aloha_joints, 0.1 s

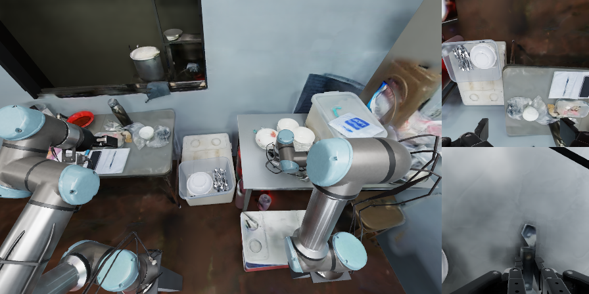R joints 87 -71 126 -158 -98 31, 526 -330 25, 22 -16 -96, 57 82 0, 18. L joints 72 -127 112 -104 -82 -16, 371 457 435, 49 -1 -87, 0 100 -2, 88. Camera -97 50 971, 62 -3 -78, -7 -100 -1
[1.263, -2.221, 1.958, -1.807, -1.438, -0.277, 1.00, 1.521, -1.240, 2.195, -2.759, -1.716, 0.541, 0.21]

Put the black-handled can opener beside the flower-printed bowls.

[1.263, -2.221, 1.958, -1.807, -1.438, -0.277, 1.00, 1.566, -1.406, 2.186, -2.584, -1.719, 0.551, 0.00]
